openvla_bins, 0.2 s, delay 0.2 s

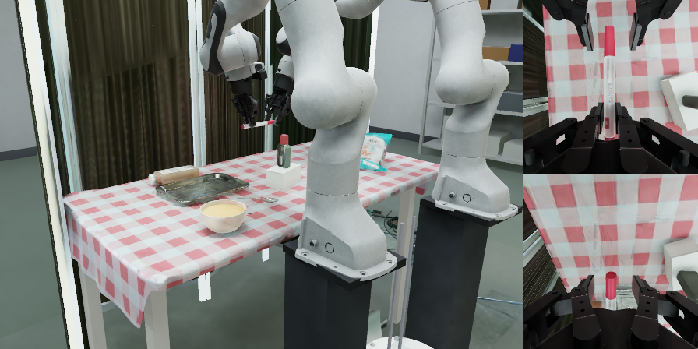R 37 -192 1585, -34 94 3, 61 24 -75, 46. L -40 -182 1529, 21 87 44, 61 24 -76, 14. Camera 468, 0 -95 -30

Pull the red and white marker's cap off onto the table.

128 128 128 128 128 128 139 128 128 128 128 128 128 0
